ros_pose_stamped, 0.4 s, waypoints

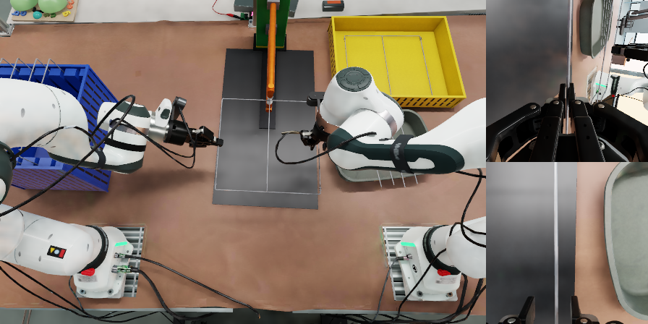R 306 -180 173, -1 -1 -100, -5 -100 1, 36. L 325 139 172, -5 -87 -48, -3 -48 88, 6. Camera -48 32 1041, 33 3 -94, 0 -100 -3
right_pose: {position: {x: 0.3057, y: -0.1804, z: 0.1734}, orientation: {x: 1.000, y: -0.027, z: -0.006, w: 0.003}}
right_gripper: {position: 0.0356}
left_pose: {position: {x: 0.3245, y: 0.1389, z: 0.1717}, orientation: {x: 0.861, y: -0.023, z: -0.013, w: 0.508}}
left_gripper: {position: 0.0062}

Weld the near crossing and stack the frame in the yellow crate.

right_pose: {position: {x: 0.3104, y: -0.1840, z: 0.1690}, orientation: {x: 1.000, y: -0.025, z: 0.000, w: 0.001}}
right_gripper: {position: 0.0351}
left_pose: {position: {x: 0.3243, y: 0.1387, z: 0.1717}, orientation: {x: 0.859, y: -0.024, z: -0.016, w: 0.511}}
left_gripper: {position: 0.0000}
